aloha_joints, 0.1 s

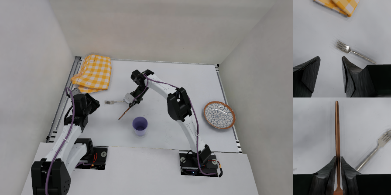R joints 42 140 126 -76 -48 -108, 286 100 71, -52 55 -66, 56 80 22, 7. L joints 3 44 20 -8 -6 -38, 271 315 104, 83 15 -54, 44 -76 47, 42. Camera -174 -11 914, 53 1 -85, 6 -100 2
[0.051, 0.767, 0.344, -0.139, -0.097, -0.663, 0.44, 0.738, 2.450, 2.197, -1.323, -0.838, -1.887, 0.07]

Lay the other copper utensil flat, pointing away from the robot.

[0.096, 0.845, 0.331, 0.006, 0.149, -0.421, 0.44, 0.738, 2.450, 2.197, -1.323, -0.838, -1.887, 0.00]
